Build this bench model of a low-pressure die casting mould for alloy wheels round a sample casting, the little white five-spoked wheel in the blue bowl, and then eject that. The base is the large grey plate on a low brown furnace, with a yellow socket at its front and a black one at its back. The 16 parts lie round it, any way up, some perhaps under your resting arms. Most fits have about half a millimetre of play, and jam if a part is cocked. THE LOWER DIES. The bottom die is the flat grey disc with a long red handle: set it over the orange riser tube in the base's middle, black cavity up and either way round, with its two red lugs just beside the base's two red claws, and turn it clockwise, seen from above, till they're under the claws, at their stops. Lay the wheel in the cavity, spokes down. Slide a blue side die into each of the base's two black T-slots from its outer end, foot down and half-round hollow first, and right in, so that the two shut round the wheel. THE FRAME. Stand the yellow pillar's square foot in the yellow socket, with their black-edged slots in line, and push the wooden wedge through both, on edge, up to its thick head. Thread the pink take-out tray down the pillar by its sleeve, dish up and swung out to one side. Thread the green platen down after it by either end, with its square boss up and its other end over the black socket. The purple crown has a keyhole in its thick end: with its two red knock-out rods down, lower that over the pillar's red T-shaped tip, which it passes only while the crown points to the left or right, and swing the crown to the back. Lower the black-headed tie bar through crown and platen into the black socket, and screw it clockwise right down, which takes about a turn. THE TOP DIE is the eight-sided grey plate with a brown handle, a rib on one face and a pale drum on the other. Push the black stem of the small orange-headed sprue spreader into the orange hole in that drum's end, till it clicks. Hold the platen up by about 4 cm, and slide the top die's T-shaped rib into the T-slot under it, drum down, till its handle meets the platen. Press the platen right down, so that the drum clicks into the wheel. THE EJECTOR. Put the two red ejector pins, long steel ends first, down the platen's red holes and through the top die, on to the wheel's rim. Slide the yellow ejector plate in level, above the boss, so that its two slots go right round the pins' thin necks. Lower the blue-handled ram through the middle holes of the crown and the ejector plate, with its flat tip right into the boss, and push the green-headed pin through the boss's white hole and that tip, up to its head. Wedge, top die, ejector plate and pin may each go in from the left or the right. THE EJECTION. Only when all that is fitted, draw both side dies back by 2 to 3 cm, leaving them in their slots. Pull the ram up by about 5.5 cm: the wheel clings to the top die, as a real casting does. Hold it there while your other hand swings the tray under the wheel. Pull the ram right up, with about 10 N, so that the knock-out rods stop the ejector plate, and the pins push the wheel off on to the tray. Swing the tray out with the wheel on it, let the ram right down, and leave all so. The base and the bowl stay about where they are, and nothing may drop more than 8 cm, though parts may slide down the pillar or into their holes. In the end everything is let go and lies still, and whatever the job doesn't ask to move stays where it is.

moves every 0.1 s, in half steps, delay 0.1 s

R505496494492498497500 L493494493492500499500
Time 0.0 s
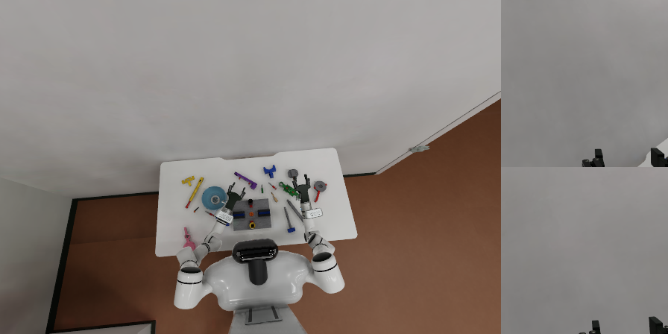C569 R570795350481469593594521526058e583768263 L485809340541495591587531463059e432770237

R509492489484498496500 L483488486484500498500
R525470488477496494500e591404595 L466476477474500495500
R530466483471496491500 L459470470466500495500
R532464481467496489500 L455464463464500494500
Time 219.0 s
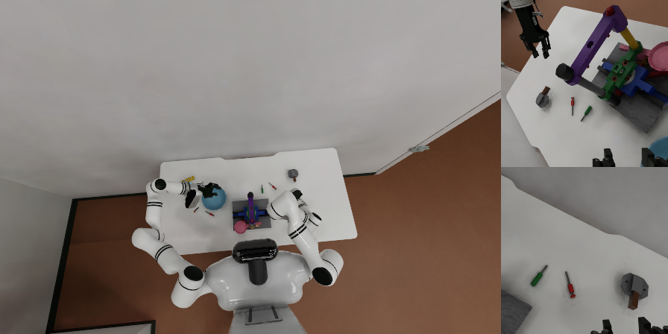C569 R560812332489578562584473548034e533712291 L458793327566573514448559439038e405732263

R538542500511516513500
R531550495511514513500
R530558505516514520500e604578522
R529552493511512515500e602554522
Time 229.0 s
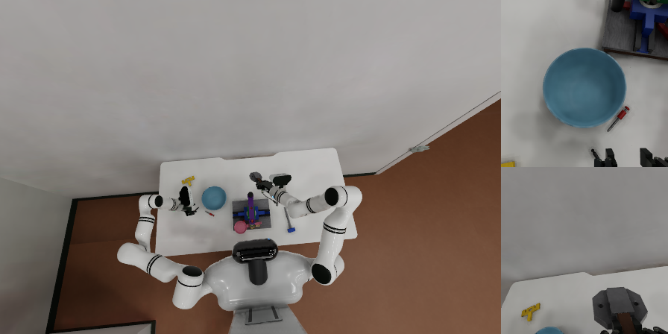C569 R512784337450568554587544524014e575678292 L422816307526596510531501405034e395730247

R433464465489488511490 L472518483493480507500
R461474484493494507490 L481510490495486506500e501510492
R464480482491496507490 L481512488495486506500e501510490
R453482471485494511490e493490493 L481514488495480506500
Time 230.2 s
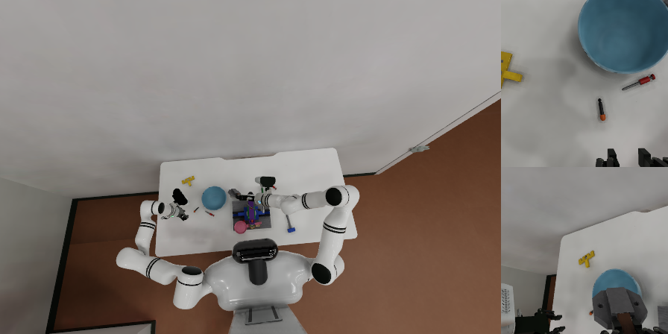C569 R486783315430568521572568518014e577683294 L408824300510599507567499425029e394732242

R484524478491496505490 L485510490498488504500
R490520483491498505490 L489508491498490504500
R493510491496498504490 L494504495498494502500
R494508495498498502490 L496504496500496502500
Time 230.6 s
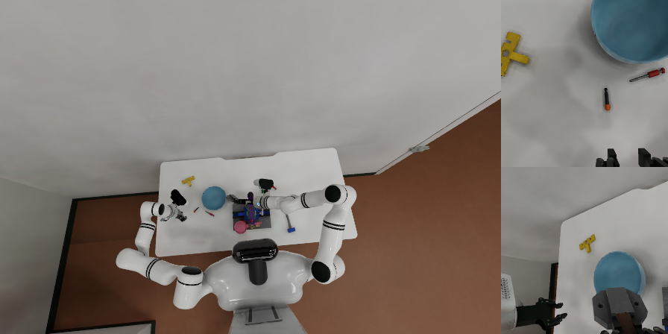C569 R484787311428568515569570515014e578690297 L405826299507600507572500430029e394732241

R493508493498498504490 L494506495500496502500
R493508491496498504490 L496506496498496502500
R495510493 L494506495498494502500
R492508495498498502490 L494504497
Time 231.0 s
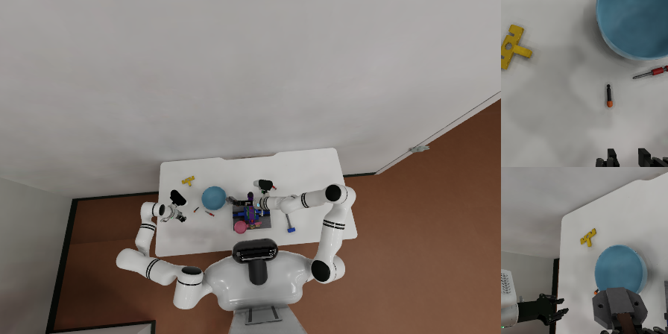C569 R483789309427567513568572514014e580694298 L404827298505600506574500433029e394732241

R493508493496498504490 L494504495500496502500
R496504498 L496504496
L500502496
R498496504
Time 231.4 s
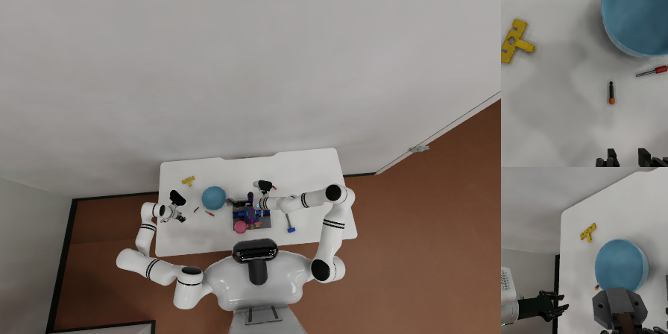C569 R482790308426566510567573513014e581696299 L404827298504600506575501434029e394732241

R496496504
R498496504
R498498502
hold
hold
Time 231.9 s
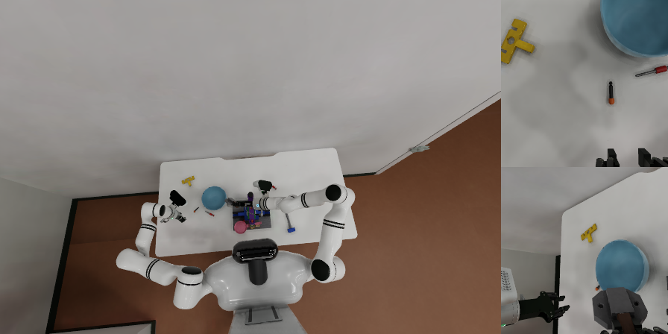C569 R482790308426566511567573513014e581696299 L404827298504600506575501434029e394733241

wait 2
L507516511
L516530520
L527542529
L531548533500498498500
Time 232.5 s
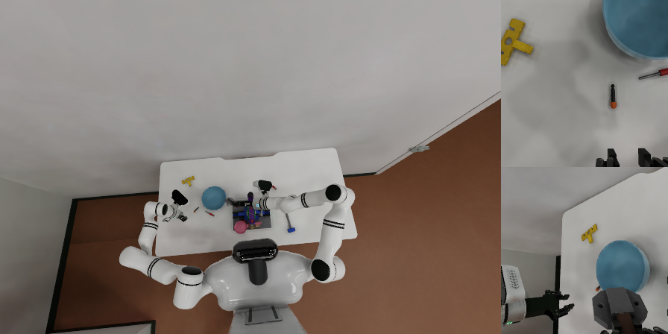C569 R482790308426566511567573513014e581696299 L406832301504600506575501434029e397736244

L533550533
L531546531
L520528520
L515526515
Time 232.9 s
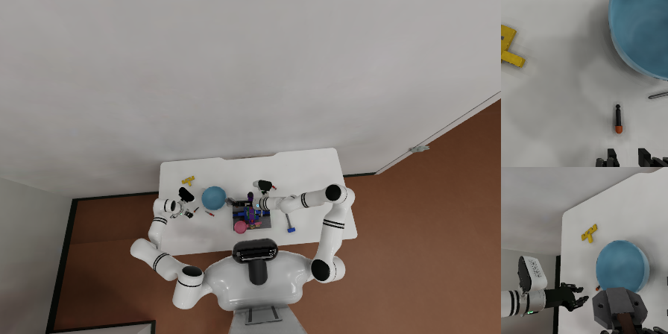C569 R482790308426566511567573513014e581696299 L410840305505600506576501435029e402741250

L511530515
L513526511
L507520507
L506520505
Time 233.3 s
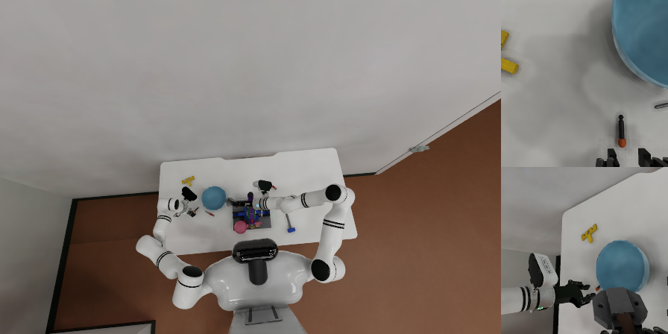C569 R482790308426566511567573513014e581696299 L412846308505600506576501435029e405744253

L506520505
L504516504
L502514504
L502514502
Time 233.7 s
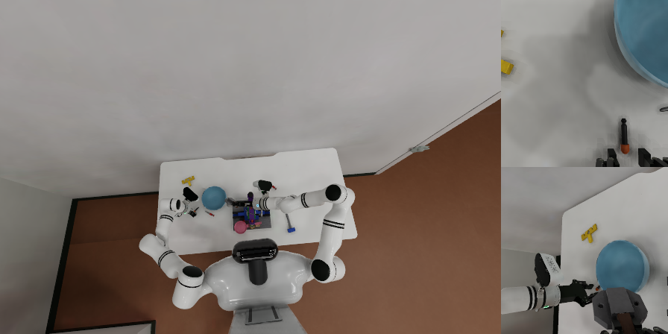C569 R482790308426566511567573513014e581696299 L413850308505600506576501435029e407746254

L504512502
L504508502500500500491
L502504504500500500491
L502504502500500500487
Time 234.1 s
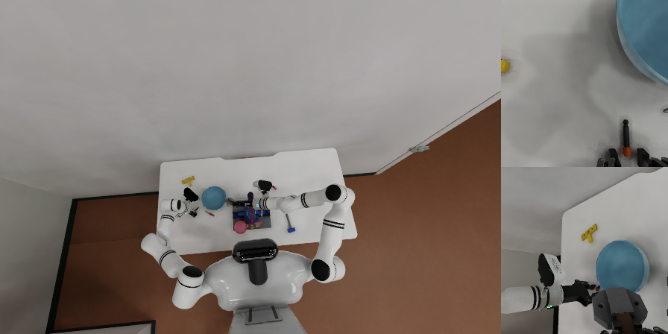C569 R482790308426566511567573513014e581696299 L413852308504600506576501435022e408747254

L504502502500500500491
L504502502500502500494
hold
hold
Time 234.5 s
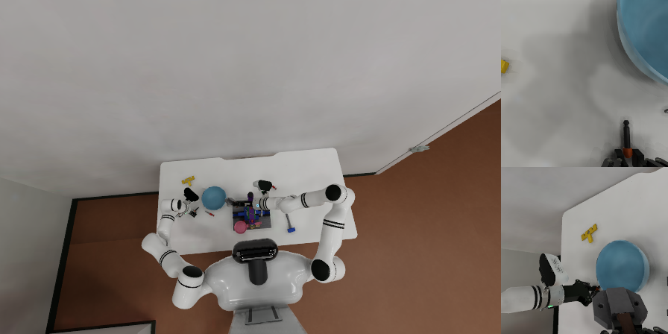C569 R482790308426566511567573513014e581696299 L413852308504600506576501435013e408747255

hold
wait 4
L500500500500500500487
L500500500500500500487
L500500500500500500492
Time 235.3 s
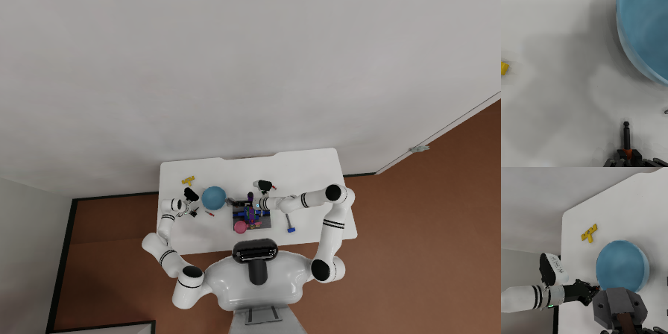C569 R482790308426566511567573513014e581696299 L413852308504600506576501435008e408746255

L500500500500500500492
L500500500500500500492
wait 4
L500480500
L500460500
L512450485501498494492
L527450470503496488492
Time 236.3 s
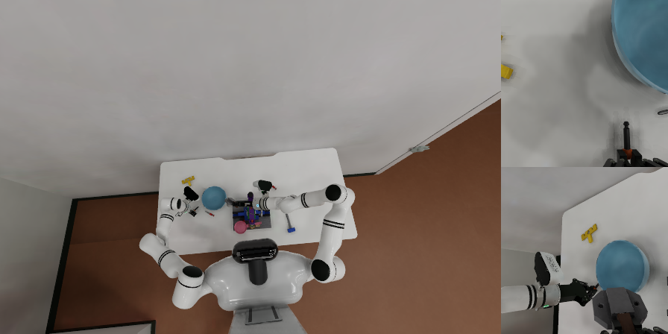C569 R482790308426566511567573513014e581696299 L415846308506600507576499435009e405745252

L538458458504496484492
L543464454504498482492
L545466452504498482492
L523480470503498490492
